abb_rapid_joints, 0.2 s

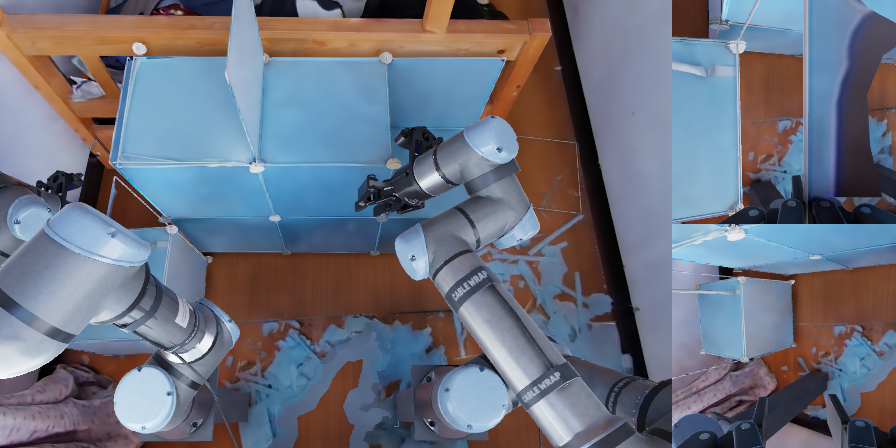R joints -62 -70 -124 -59 120 33, 354 -116 931, 0 57 -82, -1 -82 -57, 44. L joints -35 -97 -120 -71 76 55, 378 497 715, 1 -40 -92, 3 -92 40, 4. Camera -34 -52 1794, 38 0 -93, 0 -100 0
T_ROB_R: MoveAbsJ [-62.1,-69.8,-123.6,-58.7,120.5,32.8], vmax, fine, tool0;
T_ROB_R: g_MoveTo 44.5;
T_ROB_L: MoveAbsJ [-35.3,-97.3,-120.3,-71.5,76.3,54.6], vmax, fine, tool0;
T_ROB_L: g_MoveTo 4.1;

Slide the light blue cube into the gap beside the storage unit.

T_ROB_R: g_MoveTo 43.9;
T_ROB_L: MoveAbsJ [-37.2,-96.5,-122.8,-69.4,75.8,52.9], vmax, fine, tool0;
T_ROB_L: g_MoveTo 0.4;
